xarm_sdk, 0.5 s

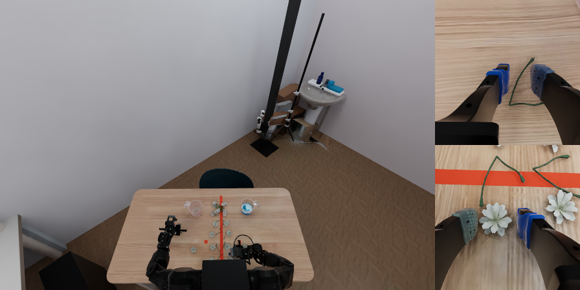R 177 -51 15, -2 74 -67, 100 2 -1, 41. L 362 289 43, 64 -5 -77, -8 -100 0, 23. Camera -94 13 1249, 69 0 -72, -1 -100 -2
right.set_servo_cartesian([176.8, -50.8, 14.8, -179.5, -47.9, 90.7])
right.set_gripper_position(368)
left.set_servo_cartesian([362.4, 289.1, 42.5, 180.0, -40.0, -4.4])
left.set_gripper_position(209)

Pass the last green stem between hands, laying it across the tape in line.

right.set_servo_cartesian([176.5, -63.1, 56.2, -173.4, -54.1, 82.2])
right.set_gripper_position(371)
left.set_servo_cartesian([361.8, 285.8, 10.5, 179.9, -39.9, -4.9])
left.set_gripper_position(204)
